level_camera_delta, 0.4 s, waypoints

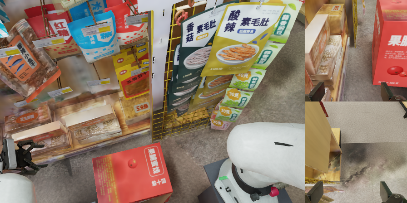R 521 514 607, -14 88 45, 96 1 29, 88. L -467 1111 304, 77 57 27, 32 1 -95, 87. Camera 1367, 0 89 46, 100 0 0

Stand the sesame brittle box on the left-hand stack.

L503491499499501503501
